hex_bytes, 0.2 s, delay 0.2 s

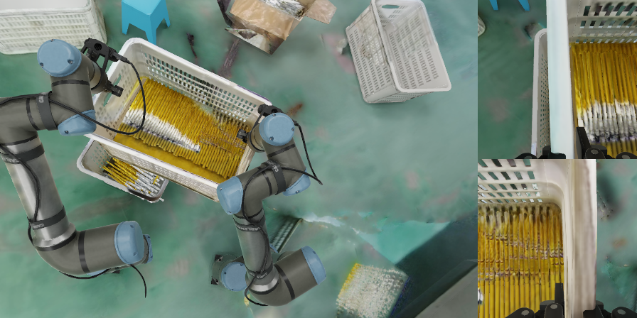R 249 894 285, 9 98 19, 93 -2 -37, 13. L -208 890 432, 14 95 29, 93 -2 -38, 13. Camera 1503, 21 95 24, 98 -22 0

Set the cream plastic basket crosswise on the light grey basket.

7EF766815800800800FFE7F876380F800800800FF5
